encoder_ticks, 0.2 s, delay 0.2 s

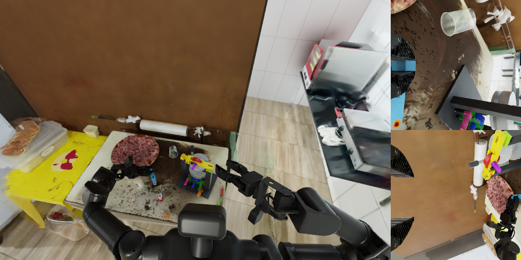R joints -153 -88 87 -148 3 -26 48, 279 -79 576, 70 65 -30, -56 76 33, 57. L joints 103 122 58 -52 80 -30 -57, 533 337 76, 35 -79 -50, -91 -41 0, 14. Camera -121 26 1207, 68 1 -73, 4 -100 2
304,1045,3038,367,2079,1749,2594,57,3218,3441,2713,1453,2955,1701,1403,14

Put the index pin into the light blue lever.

335,1074,3068,301,2124,1791,2582,64,3218,3440,2713,1453,2955,1701,1403,0
